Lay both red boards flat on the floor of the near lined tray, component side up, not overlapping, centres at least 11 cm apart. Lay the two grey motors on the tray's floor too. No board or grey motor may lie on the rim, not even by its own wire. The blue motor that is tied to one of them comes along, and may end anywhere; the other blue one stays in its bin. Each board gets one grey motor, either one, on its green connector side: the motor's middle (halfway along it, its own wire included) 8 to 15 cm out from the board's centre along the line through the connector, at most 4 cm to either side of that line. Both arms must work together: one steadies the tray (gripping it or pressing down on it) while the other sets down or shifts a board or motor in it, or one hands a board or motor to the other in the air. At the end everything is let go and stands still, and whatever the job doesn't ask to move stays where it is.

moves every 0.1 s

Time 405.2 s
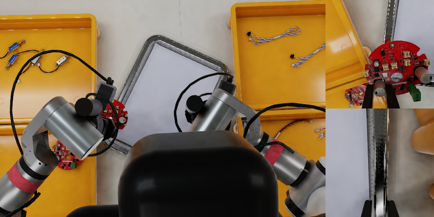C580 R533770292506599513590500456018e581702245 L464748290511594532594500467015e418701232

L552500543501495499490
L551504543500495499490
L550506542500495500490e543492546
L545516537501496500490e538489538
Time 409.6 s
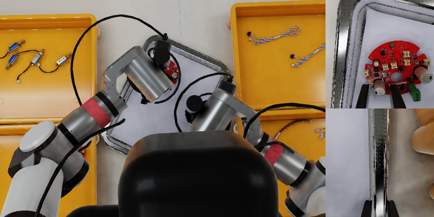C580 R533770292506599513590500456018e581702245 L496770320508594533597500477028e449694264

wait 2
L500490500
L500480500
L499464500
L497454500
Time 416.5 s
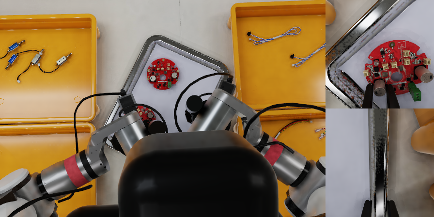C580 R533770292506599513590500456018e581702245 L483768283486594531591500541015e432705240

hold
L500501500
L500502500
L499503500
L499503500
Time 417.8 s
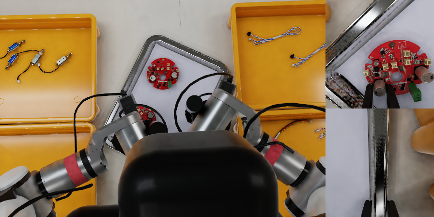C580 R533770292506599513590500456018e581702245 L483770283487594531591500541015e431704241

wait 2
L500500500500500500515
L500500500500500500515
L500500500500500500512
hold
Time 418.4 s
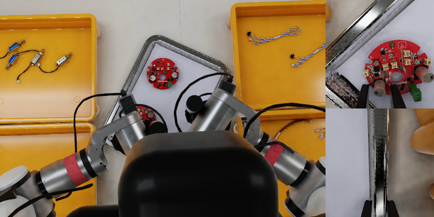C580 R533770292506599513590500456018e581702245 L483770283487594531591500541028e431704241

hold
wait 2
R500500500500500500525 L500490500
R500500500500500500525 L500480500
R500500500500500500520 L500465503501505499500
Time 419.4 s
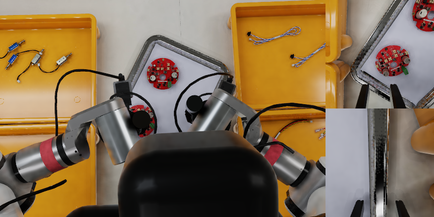C580 R533770292506599513590500456041e581701246 L477748289497594534599499512028e420695250

R500480500 L461492543503525501500
R500465501 L457500544502524501500
R501456501e511489516 L458500544501524501500
R518453502499500501500e525483515 L457500544501523501496
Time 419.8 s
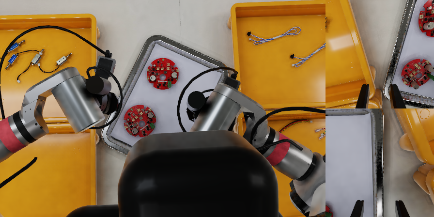C580 R534755292506599511590500456041e586698248 L461748305509594534596500473028e407682254

R535455502498500501500 L458500544502523501500
R554473501498500501500 L458501544502523501500
R562489499497500502500e554468485 L459500543502524500500
R569498497496501501500e556462481 L459505543502523500500
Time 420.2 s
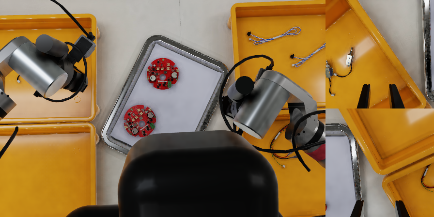C580 R556746293503600507590500457041e603688247 L444749321521593530579502439025e403674257

R569497499497500501500 L460511542502523501500
R566498497496501501500 L470520532501516500500
R565498497496502501500 L480527524500509500500
R554498498497501501500 L489525513500504500500
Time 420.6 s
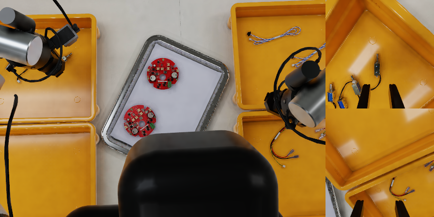C580 R581744294501600502590500457041e617675239 L431757333526593526564503423025e409675263

R546498498498501501500 L495518508
R531499499 L498510503
R523500499498501500500 L500503501
R510500499
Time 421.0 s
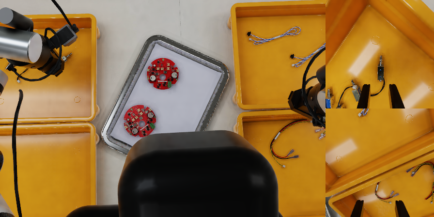C580 R593744294500600500590500456041e621670236 L430761334527593526564503423025e412677264

R504500499
hold
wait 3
L502508502501501499500
L504515502501501498500
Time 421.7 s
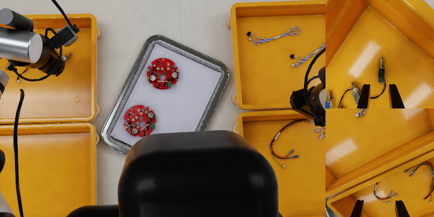C580 R593744294500600500590500456041e621670236 L431762335528592527563504423025e413678265

L504519501501501498500
L503520501501501498500
L501517500
L501513500
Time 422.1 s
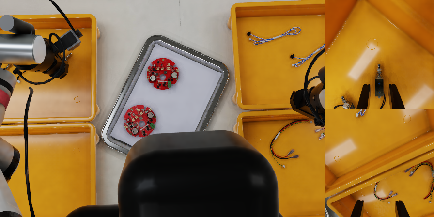C580 R593744293500600500590500456041e621670236 L432770335530591527562503422025e419681266

L501508501
L501506500
L500503500500500500474
L500501500500500500474
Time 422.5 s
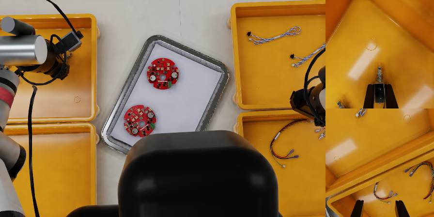C580 R593744293500600500590500456041e621670236 L432772335530592527562503422012e421682267

L500500501500500500487
L500500501500500500489
L501500500500500500489
L501500500500500500489
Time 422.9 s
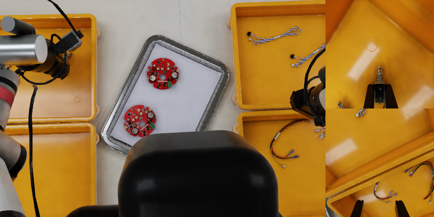C580 R593744293500600500590500456041e621670236 L432772335530591527562503422012e421681267

hold
hold
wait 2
L500490500
L500481500
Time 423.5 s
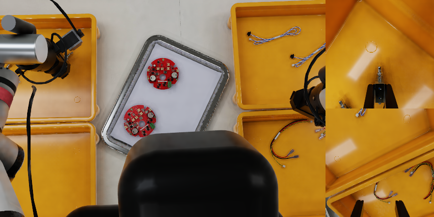C580 R593744293500600500590500456041e621670236 L433769335530591528563503422012e419680266

L498467500
L498459498
L511454495
L524454490
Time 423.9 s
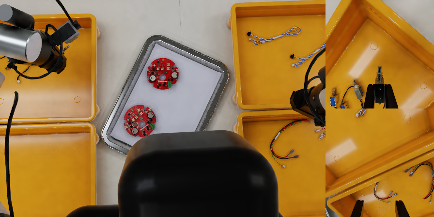C580 R593744293500600500590500456041e621670236 L436752334530591527563503423012e409675263

L543473482
L553492477
L561503472
L561504474
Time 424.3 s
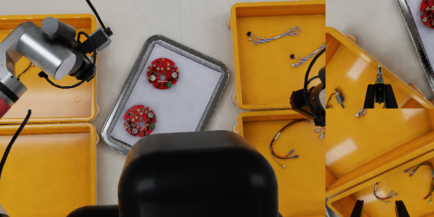C580 R593744293500600500590500456041e621670236 L457748326529591528563503423012e410676263

L561504475
L562502475
L563502475e531521503
L562502475e536522503
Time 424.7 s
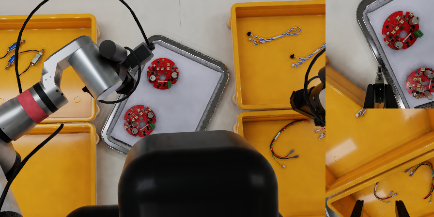C580 R593744293500600500590500456041e621670236 L482750318529592528563504422012e421683265

L563503474
L562503474
L560509476
L557517477
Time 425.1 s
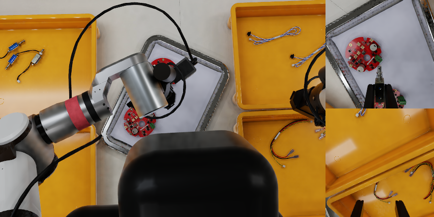C580 R593744293500600500590500456041e621670236 L506753309530591528563503422012e438689267

L545527480
L536533485
L520532491
L513528492
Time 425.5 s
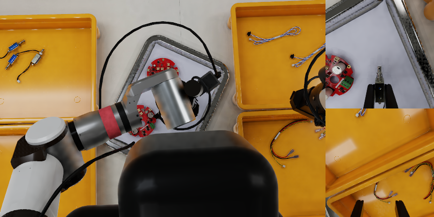C580 R593744293500600500590500456041e621670236 L519763305530591528562503422012e450693265

L507521496
L505515496
L503510497
L502508497
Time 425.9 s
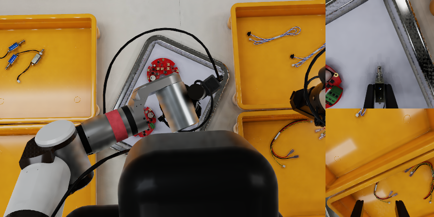C580 R593744293500600500590500456041e621670236 L521770304530591528563503422012e454694263

L501504498
hold
hold
hold
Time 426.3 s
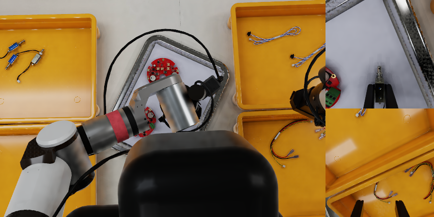C580 R593744293500600500590500456041e621670236 L522771304530591528563503422012e455694263

L500501499500500500514
L500501500500500500511
L500500500500500500509
hold
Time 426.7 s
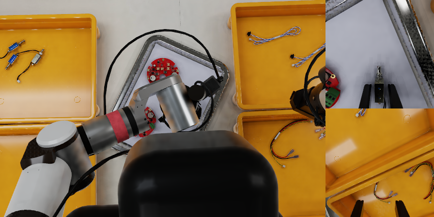C580 R593744293500600500590500456041e621670236 L522771304530591528562503422022e454694263

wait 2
L500491500
L500482500
L500468502
L499459503
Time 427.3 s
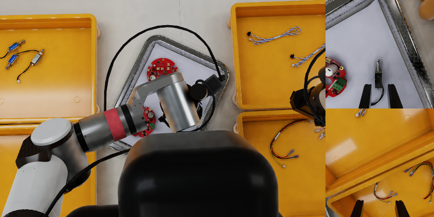C580 R593744293500600500590500456041e621670236 L521762303529592527562503422022e451693265

L488453508502498498500
L474452511502496498500
L455469518502495498500
L445487521502495498500
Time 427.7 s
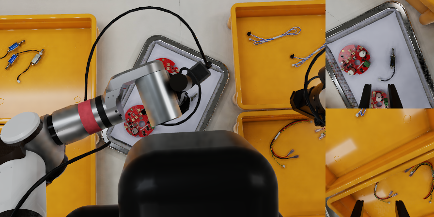C580 R593744293500600500590500456041e621670236 L509747308531590531566503425022e438689267

L437499521502493499500
L439500520502494498500
L439501521502494498500
L438502521502493498500
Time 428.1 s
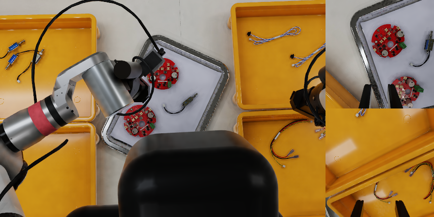C580 R593744293500600500590500456041e621670236 L484747315530588536572504431022e419686261

L438501520502494498500
L438501520502494499500
L437501522502493499500
L437502521502493498500
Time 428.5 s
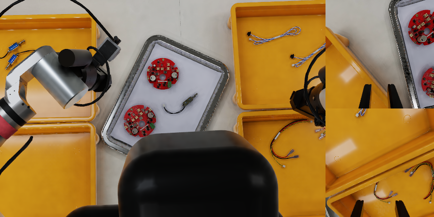C580 R593744293500600500590500456041e621670236 L460747322530586541577503437022e406680255

L436502521502493498500e479490484
L437501520502494499500e484492486
L438501521502493498500
L437501521502493498500
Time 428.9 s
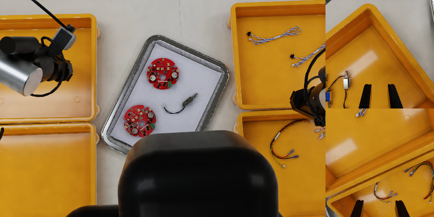C580 R593744293500600500590500456041e621670236 L435748330529584546582503443022e400677250

L441508519501493499500
L446515518501494499500
L462521514501496499500
L475524511
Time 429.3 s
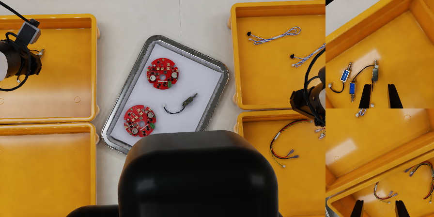C580 R593744293500600500590500456041e621670236 L415755335527583548585503447022e400677251

L488520506
L493514504
L498506503
L500501502
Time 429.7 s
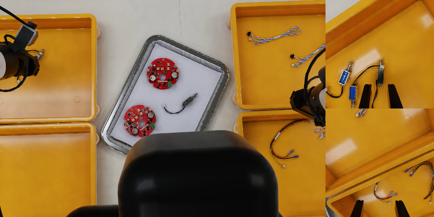C580 R593744293500600500590500456041e621670236 L412761335527583548585503448022e404680253

L500499502
L500499502
L500498502
L500498502
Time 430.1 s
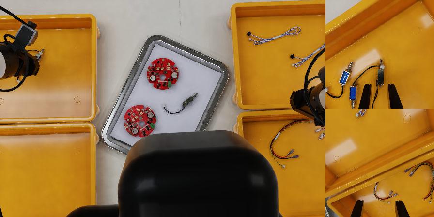C580 R593744293500600500590500456041e621670236 L412760336527583549585503448022e404680253

hold
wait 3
L501507502501501499500
L502515503502502499500
L503520501502501499500
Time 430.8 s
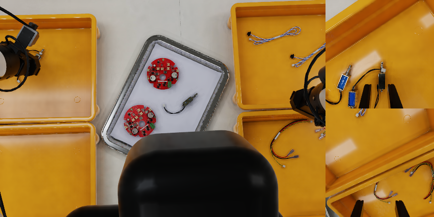C580 R593744294500600500590500456041e621670236 L412764337528582550584504447022e407681254

L503520501502501499500
L502516500
L502512500
L501508501
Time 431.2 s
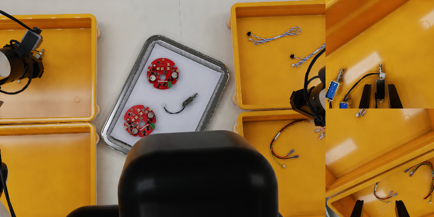C580 R593744294500600500590500456041e621670236 L413770337529581551584504446022e411684256

L501506500
L501503500500500500478
L501501500500500500478
L500500500500500500489
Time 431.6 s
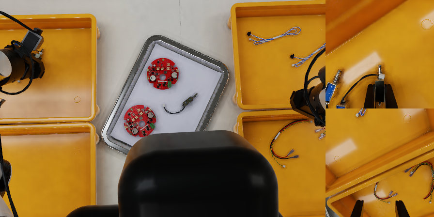C580 R593744294500600500590500456041e621670236 L413771337529581551584504446012e412684257

L500501500500500500489
L500501500500500500489
hold
hold
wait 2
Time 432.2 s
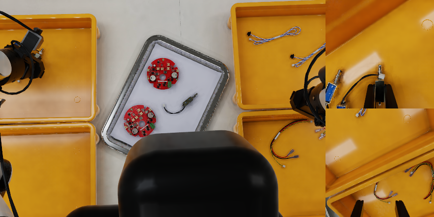C580 R593744294500600500590500456041e621670236 L413771337529581551584504446012e412684257

L502492499
L504483498
L504471496
L505466494
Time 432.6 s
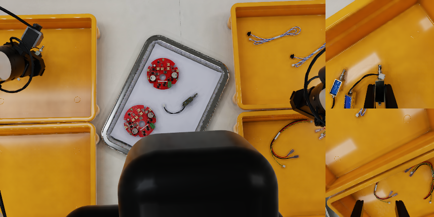C580 R593744294500600500590500456041e621670236 L415762337529581552585503447012e405681253

L507456493
L508449492
L510441492
L511437492501500501490
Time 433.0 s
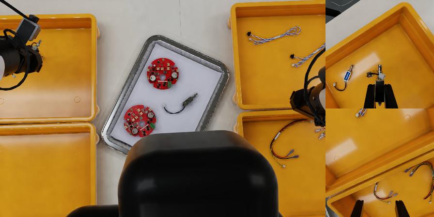C580 R593744294500600500590500456041e621670236 L420741334529581551585503447012e395672247

L520443484501499501490
L528451477
L540472466500499501490e490491487
L545487461e496503488
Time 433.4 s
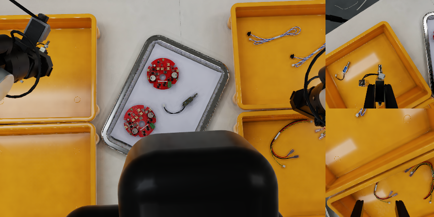C580 R593744294500600500590500456041e621670236 L434724324527581553587504450012e390664243

L550500455500499500490
L550502456
L551504455499499500490
L551503456
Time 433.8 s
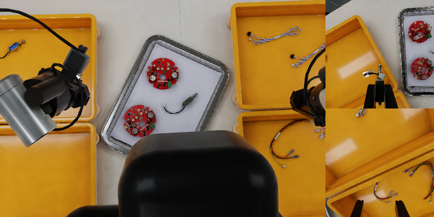C580 R593744294500600500590500456041e621670236 L454725307524581553588504453012e393672241

L552501457500499500490
L553501457
L554501456501499499490
L553501456
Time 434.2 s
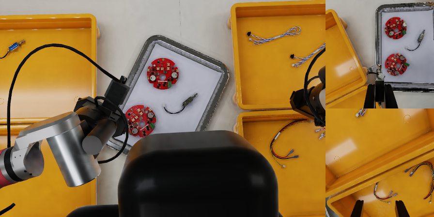C580 R593744293500600500590500456041e621670236 L475726291522581555590505457012e405686245

L553502456500500499490
L553504457500499499490
L547520463
L541536470499500500490e534519493
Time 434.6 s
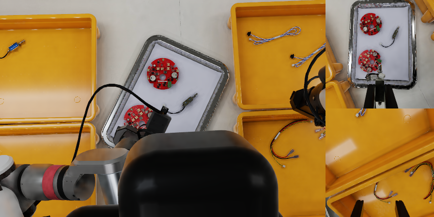C580 R593744294500600500590500456041e621670236 L496732276522580555591504458012e424700246

L529552485e519511492
L524558499
L525551513
L534539520
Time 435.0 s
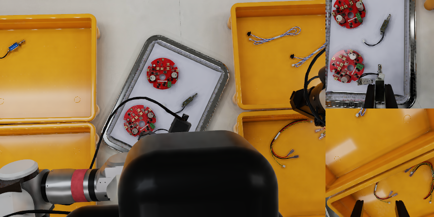C580 R593744294500600500590500456041e621670236 L508753277522581554591504458012e433703244

L533530522
L525529518
L514527511
L508523507
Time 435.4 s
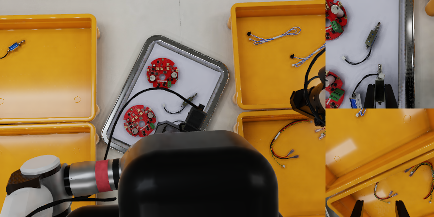C580 R593744294500600500590500456041e621670236 L517764284522581554591504458012e443705246

L503518504
L502513502
L502509501
L501507501
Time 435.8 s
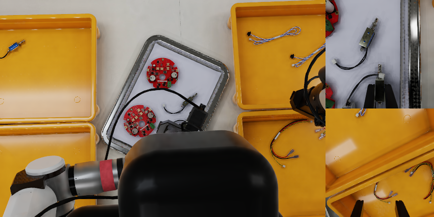C580 R593744294500600500590500456041e621670236 L518769285522581555591504458012e444705246

L500504501
hold
hold
hold
L500500500501500500514
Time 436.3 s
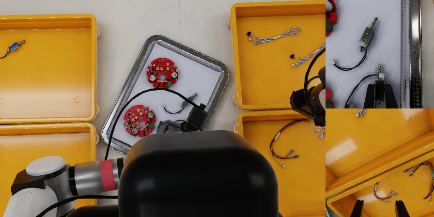C580 R593744294500600500590500456041e621670236 L518770285522581555591504458012e445705246

L500500500500500500512
L500500499500500500509
hold
hold
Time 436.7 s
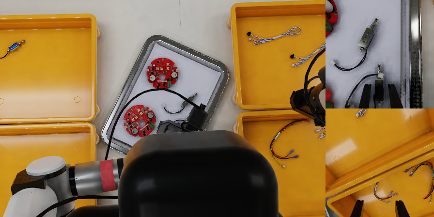C580 R593744294500600500590500456041e621670236 L518770285522581555591504458022e445705246

hold
L500490500
L500480500
L499466501
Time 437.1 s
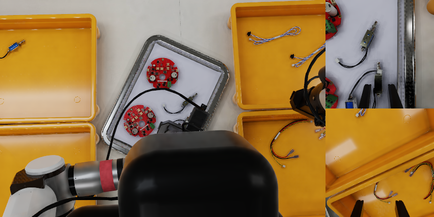C580 R593744294500600500590500456041e621670236 L518765284521581555591504458022e444705247

L498456502
L485450502498500500500
L471450502495500501500
L452467504494500502507
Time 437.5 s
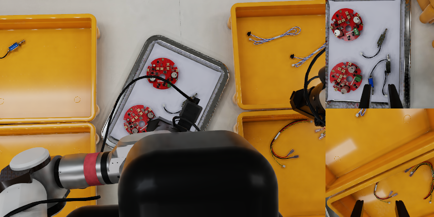C580 R593744294500600500590500456041e621670236 L509746284521584550591503458023e436701250

L441483503495501502507
L431495502494500503509
L433497501494500503505
L433498502494500503507
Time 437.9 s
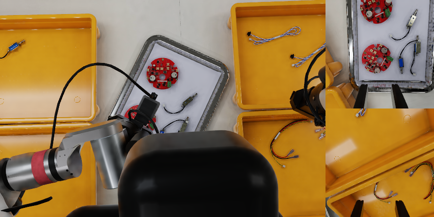C580 R593744294500600500590500456041e621670236 L484743283519589542590501456033e414693246

L432498502494500503505
L433498502495500503507
L436498501495500503505
L446498501495500502500
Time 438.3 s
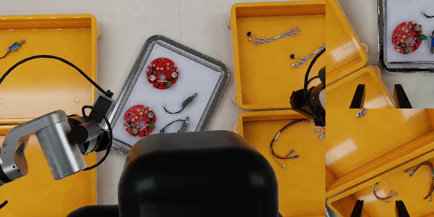C580 R593744294500600500590500456041e621670236 L458743282517592534589500455041e395678239

L455498502496499502500
L468499501498499502500
L477499501498500502500
L489499500
